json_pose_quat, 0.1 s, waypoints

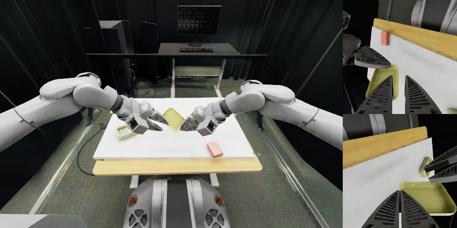R 348 -31 108, 30 57 -76, 27 71 65, 1. L 327 63 147, 31 -58 -75, -27 71 -65, 32. Base. Camera -112 26 604, 75 0 -66, 0 -100 0
{"right": {"position": [0.348, -0.031, 0.108], "rotation": [0.100, 0.184, 0.920, 0.331], "gripper": 0.001}, "left": {"position": [0.327, 0.063, 0.147], "rotation": [0.104, -0.185, 0.918, -0.335], "gripper": 0.032}, "base": [0.000, 0.000, 0.000]}

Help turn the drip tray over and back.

{"right": {"rotation": [0.101, 0.189, 0.918, 0.332], "gripper": 0.000}, "left": {"position": [0.330, 0.058, 0.140], "rotation": [0.102, -0.185, 0.918, -0.336], "gripper": 0.031}}
